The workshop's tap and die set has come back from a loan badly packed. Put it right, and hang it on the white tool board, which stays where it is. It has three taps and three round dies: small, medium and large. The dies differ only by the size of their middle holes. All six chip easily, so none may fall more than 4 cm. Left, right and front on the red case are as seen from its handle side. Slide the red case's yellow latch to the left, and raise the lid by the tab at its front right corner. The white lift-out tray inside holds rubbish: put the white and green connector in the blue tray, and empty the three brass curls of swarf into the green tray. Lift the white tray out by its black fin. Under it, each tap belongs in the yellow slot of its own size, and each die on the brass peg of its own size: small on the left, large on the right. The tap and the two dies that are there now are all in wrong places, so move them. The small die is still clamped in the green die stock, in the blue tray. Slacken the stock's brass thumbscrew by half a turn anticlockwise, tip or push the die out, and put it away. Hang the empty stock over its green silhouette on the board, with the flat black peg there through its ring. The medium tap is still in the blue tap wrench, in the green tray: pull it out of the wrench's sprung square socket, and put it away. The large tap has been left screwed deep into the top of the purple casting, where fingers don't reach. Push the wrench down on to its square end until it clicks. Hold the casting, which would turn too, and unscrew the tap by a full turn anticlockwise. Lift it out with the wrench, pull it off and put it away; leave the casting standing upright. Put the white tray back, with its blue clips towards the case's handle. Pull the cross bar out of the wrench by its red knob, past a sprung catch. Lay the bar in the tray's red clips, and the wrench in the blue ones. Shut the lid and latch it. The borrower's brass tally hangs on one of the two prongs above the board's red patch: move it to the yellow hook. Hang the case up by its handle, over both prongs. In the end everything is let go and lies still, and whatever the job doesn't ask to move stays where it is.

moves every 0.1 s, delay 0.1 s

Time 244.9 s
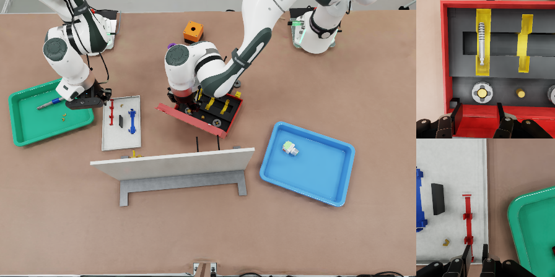C571 R388750376498600500401498490020e365596449 L475749366499600500591501459051e571629416

R535508502 L541480495
R530512500 L547485495
R529516499 L553488493
R524516498 L543490496
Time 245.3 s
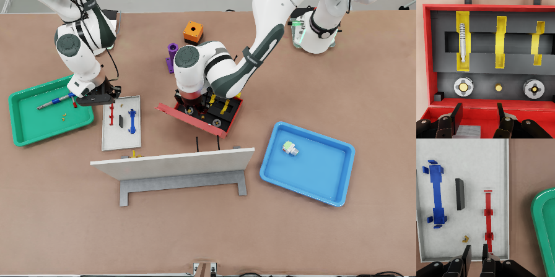C571 R394750377498600499400498491020e366597449 L484746362501600501591500459051e576625416

R520515498 L541498495
R515513496 L537504496
R513511494 L535508496
R512509494 L533509496
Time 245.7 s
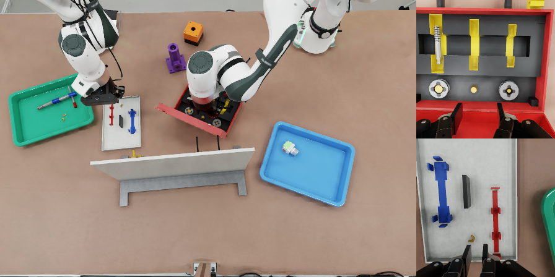C571 R395752378499600499400499491020e366597447 L493747359501600501591499459051e580622415

R512509494 L527504497
R511508495 L522503499
R509508496 L519502500
R506506498 L517502500
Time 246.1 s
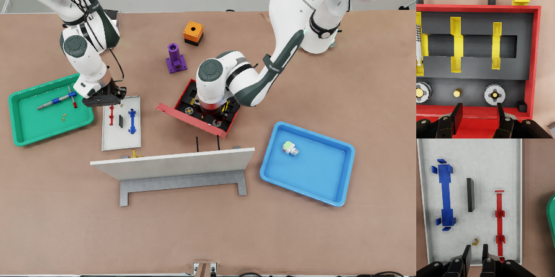C571 R398753377500600499400500491020e366597444 L498751357501600502591500459051e582622413

R502504499 L516502500
L516502499
R497498500 L515503499e511493499
R497497500 L515503498e512494498
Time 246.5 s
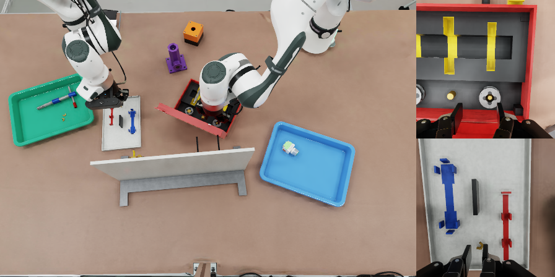C571 R399755377501600501400501491020e366598441 L500753356501600502591500459051e583622413

R498497501 L513503498
R498497501 L511502499497501501500
R498497501 L508502500497501501500
R498497501 L506501502497501500500
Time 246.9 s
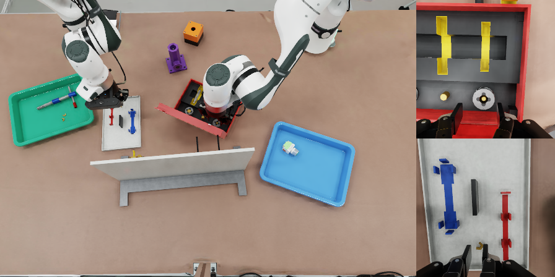C571 R399755377501600501400501491020e366598441 L502754355500600502592501460051e584622412

R498497501 L506500502
R498497501 L506499501
R498497501 L506499501
R498497501 L506499501
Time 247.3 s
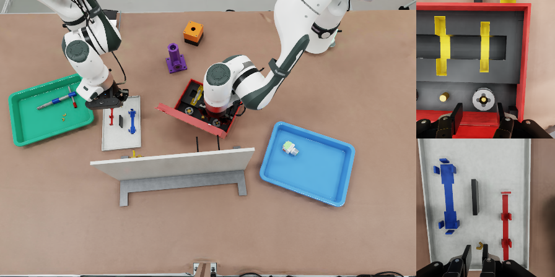C571 R399754377501600501400501491020e366598441 L502754355500600501591501458051e585622412

R498497501 L505497501
R498498501 L505496501
R497499502 L504495501
R498500503 L502495501
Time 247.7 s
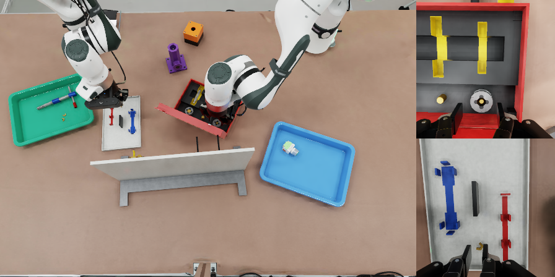C571 R399754376501600500400501491020e366598442 L503754356500600500591500459051e585622412

R498500502 L501497500
hold
hold
L500502500
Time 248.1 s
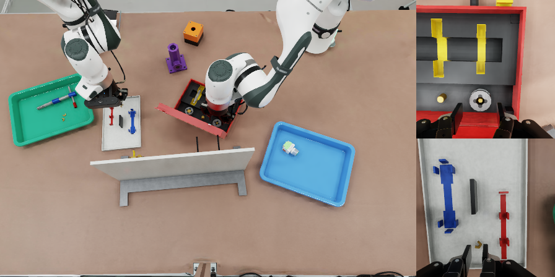C571 R398754377500600500400500491020e366598443 L504753356500600500591500459051e586621413

L500502500
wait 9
R501506502 L499508500500501500500
R502512504 L499514500
R502512504 L499515500
R503516504 L498518499
R504518502 L497518499500502501500
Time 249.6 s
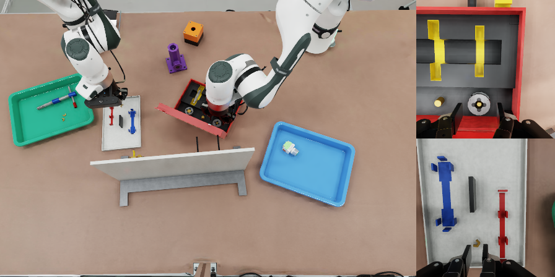C571 R398754378499600500401499490020e366598442 L504756356501600500591499458051e585621412

R505519501 L497516499
R506520501 L496514499
R507521501 L496512498
R508521501 L496510498
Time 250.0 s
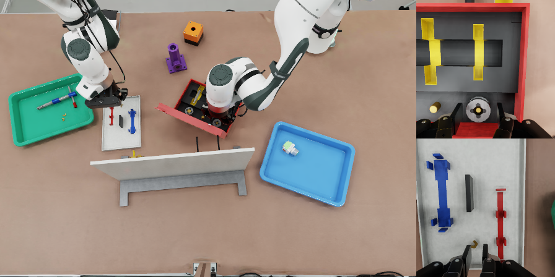C571 R397756378498600499401498490020e366598440 L505759357500600501591500458051e585623411

R508520501 L496510498
R508519501 L496508497e500507493
R509518500 L496507497e501507493
R509516500 L496505498
